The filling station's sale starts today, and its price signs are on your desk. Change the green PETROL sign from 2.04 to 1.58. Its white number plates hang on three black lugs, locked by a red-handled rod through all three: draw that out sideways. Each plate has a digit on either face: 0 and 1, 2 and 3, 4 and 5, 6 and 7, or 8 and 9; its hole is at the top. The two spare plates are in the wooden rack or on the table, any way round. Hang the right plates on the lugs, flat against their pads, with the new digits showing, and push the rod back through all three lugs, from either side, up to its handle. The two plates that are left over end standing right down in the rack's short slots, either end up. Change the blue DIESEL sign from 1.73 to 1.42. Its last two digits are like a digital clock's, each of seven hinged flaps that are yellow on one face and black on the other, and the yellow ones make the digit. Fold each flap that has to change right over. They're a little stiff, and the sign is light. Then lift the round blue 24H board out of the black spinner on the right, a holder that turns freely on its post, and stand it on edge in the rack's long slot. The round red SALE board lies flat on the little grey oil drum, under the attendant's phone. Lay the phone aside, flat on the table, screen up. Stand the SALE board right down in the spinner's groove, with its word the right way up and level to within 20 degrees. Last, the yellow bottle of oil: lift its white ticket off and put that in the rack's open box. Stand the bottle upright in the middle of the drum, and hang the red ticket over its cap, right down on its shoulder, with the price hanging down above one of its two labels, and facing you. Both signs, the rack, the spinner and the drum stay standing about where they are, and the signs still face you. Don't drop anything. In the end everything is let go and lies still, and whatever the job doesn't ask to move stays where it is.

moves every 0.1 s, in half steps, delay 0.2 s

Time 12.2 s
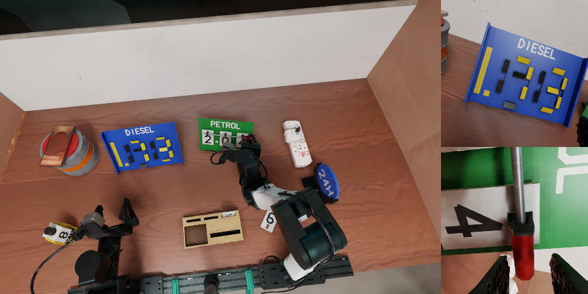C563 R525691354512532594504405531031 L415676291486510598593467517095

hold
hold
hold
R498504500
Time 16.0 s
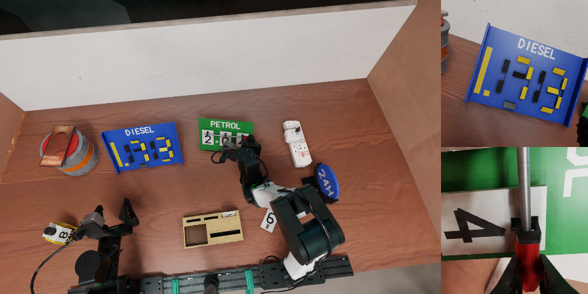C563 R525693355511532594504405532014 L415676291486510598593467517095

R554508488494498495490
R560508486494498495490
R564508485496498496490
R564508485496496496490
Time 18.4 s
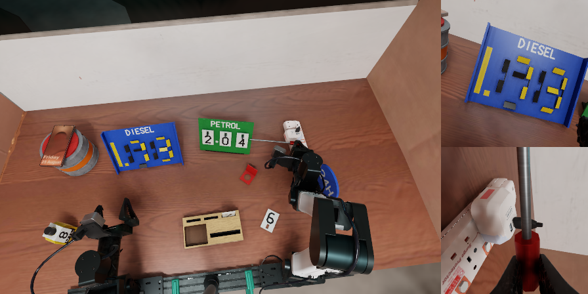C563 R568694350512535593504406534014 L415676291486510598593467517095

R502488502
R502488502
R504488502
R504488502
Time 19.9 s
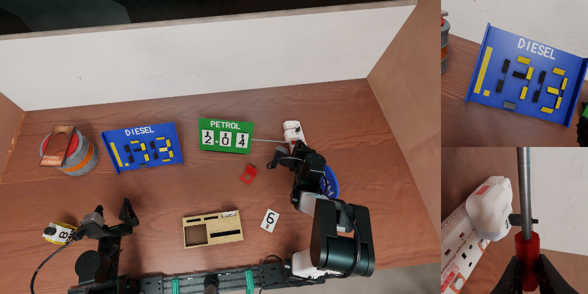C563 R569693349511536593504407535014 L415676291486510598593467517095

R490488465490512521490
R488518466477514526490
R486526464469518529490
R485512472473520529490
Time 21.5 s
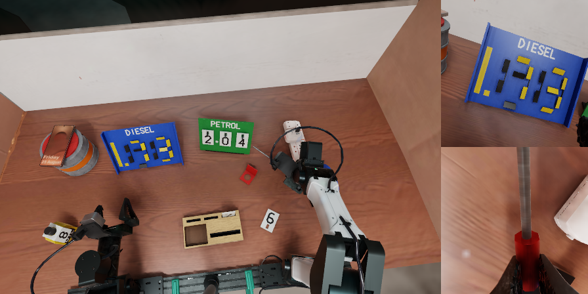C563 R562703321505593535561469573014 L415676291486510598593467517095

R492518495461532506490
R492526495459532504490
R494534501470524501490
R495534508482516498490
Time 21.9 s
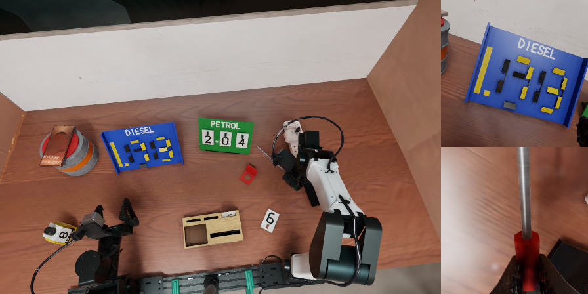C563 R561704317503599512573490568014 L415676291486510598593467517095

R495530508488510497490
R495528508490506495490
R495528506490504495490
R495528506490502497490
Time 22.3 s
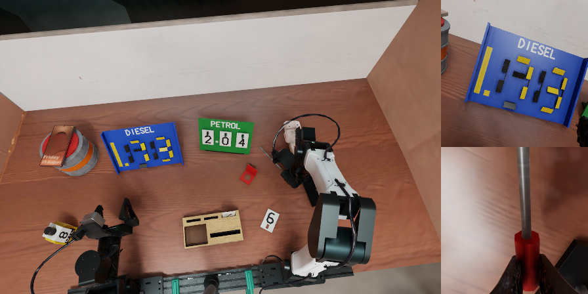C563 R561707317502600502579497561014 L415676291486510598593467517095

R495528508490502497490
R495522510492502497490
R495518508494500495490
R495514508
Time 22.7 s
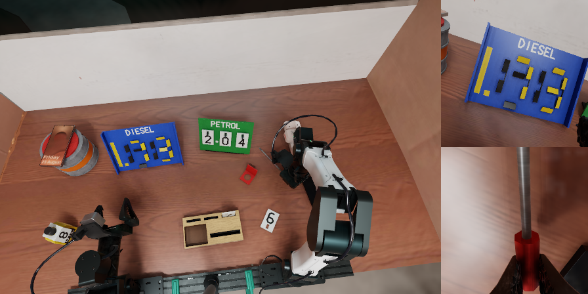C563 R560710317502600498580500560014 L415676291486510598593467517095

R495512506
R495512506
R495512506
R498512504
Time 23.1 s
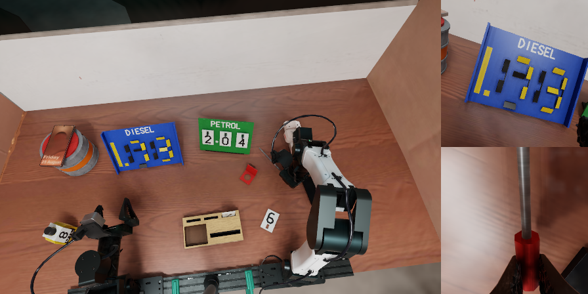C563 R560710317502600498580500560014 L415676291486510598593467517095

R500506504
R500502504
hold
hold
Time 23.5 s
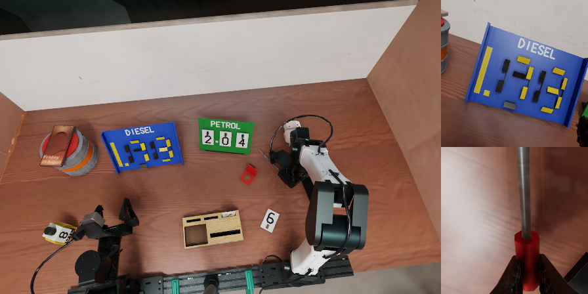C563 R560712318504600496580500560014 L415676291486510598593467517095

hold
R500512500
R500518500
R498524496
R499526488
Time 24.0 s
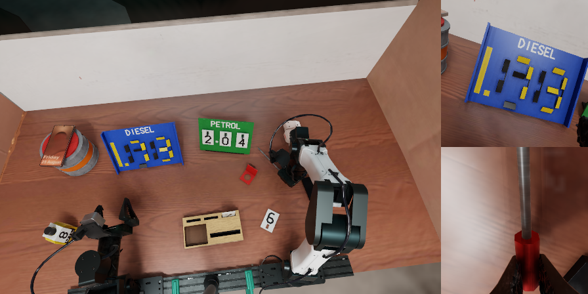C563 R560712319504600497580498560014 L415676291486510598593467517095

R498526484
R496528477492500501490
R497530474492500501490
R497530472492500501490
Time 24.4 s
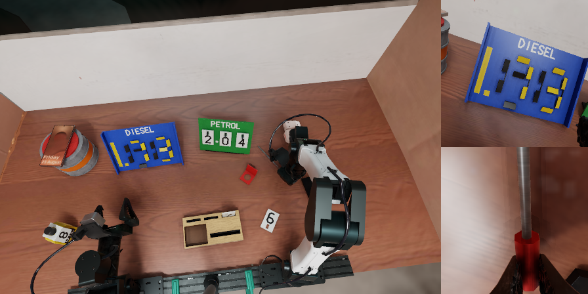C563 R560714321504600500580497560014 L415676291486510598593467517095

R497524472492500501490
R497520472492500501490
R497516474492500501490
R497516474492500501490
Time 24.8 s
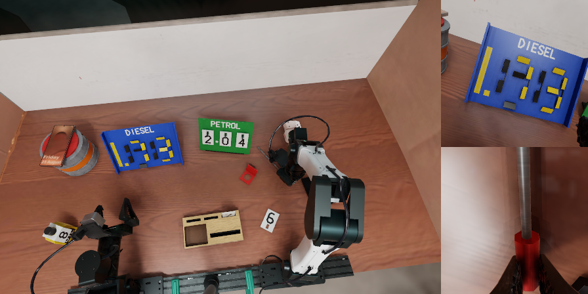C563 R560716321504600500580497560014 L415676291486510598593467517095

R497516474492500501490
R497516474492500501490
R498512480492500501490
R499506488
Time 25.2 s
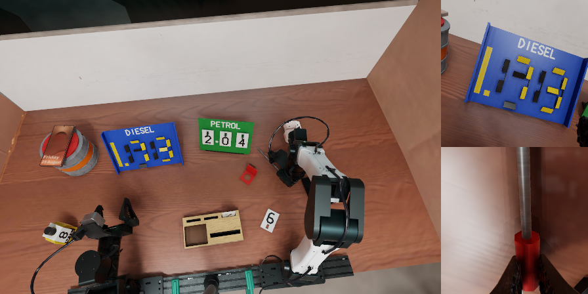C563 R560717320504600498580498560014 L415676291486510598593467517095

R499502494
R501502494
R501502494
R501502494
R500502496
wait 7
R500496502502500500517 L523486513496502498500
R501490506502500500517 L548472525492504495500
R501490508502500500513 L536468522492500495500
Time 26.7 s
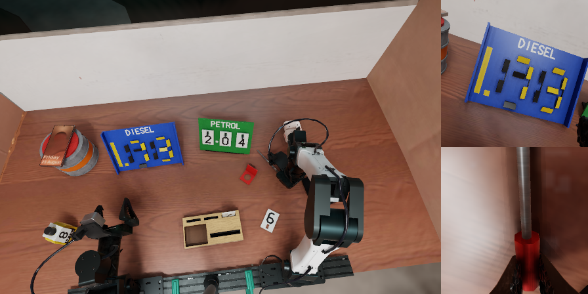C563 R560718319504600497580499560015 L415677292486510599593467516095

R502478514 L526454523496494500500
R502466518506500499500 L531452529494494503500
R501460524510500499500 L545454533492500503500
R503448532514500500500 L544456539491498507488
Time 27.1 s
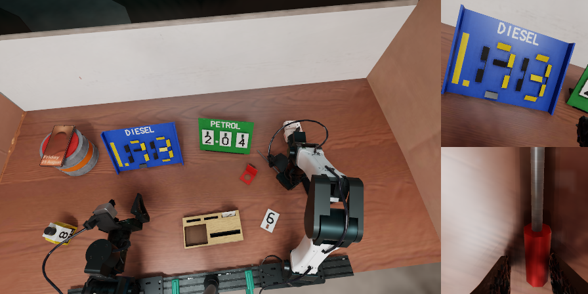C563 R559718316504600493580501560029 L425676296494519598594468512095

R500434534514500500500 L548456543493500511488
R502426534516500498500 L553458548491504513494
R501434542520500498500 L555464552491504513489
R503446545522500498500 L558466557493506513489
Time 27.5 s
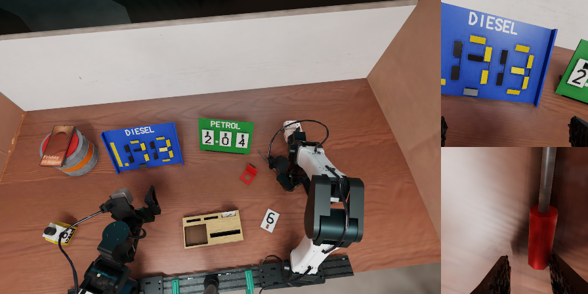C563 R559716313503599487580505560030 L436674302499529596596475509084

R502456540520500498500 L562470561493508513495
R502460536518500498500 L545470547499506510500
R502460536518500498500 L545476547499508510490
R502460536518500498500 L553480552497510510490
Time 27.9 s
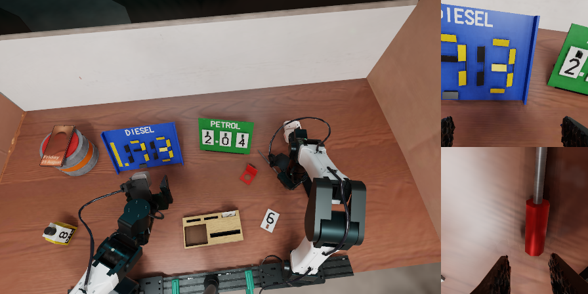C563 R559713314503599488580505560030 L446674310501539592598484506073

R501466532516500500500 L564486561495514510495
R500478520510500499500 L555486550497512508500
R499492508 L555490552497512506494
L560496557497512506494
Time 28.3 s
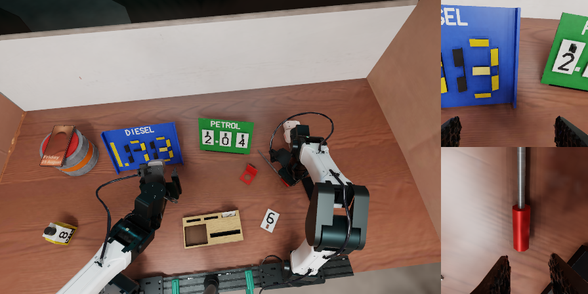C563 R560709318504600495580500560030 L453676318502546589599490502064

L567504566495514506500
L557502552497512506500
L557504552500512504500
L562506555500512502500
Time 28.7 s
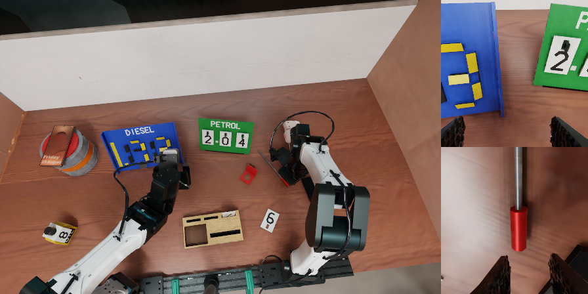C563 R559708318504600496580499560030 L460679326503551586600495499058

L568516564498512504500
L557512550498510502500
L555514548500508502500
L557516550500508502500
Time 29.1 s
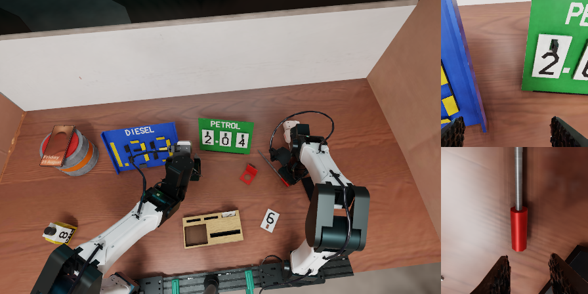C563 R559708318504600496580499560030 L468684334505554584600498495058

L559522553500508502500
L551522548500508502500
L539506534502506500500
L533500532504506498500
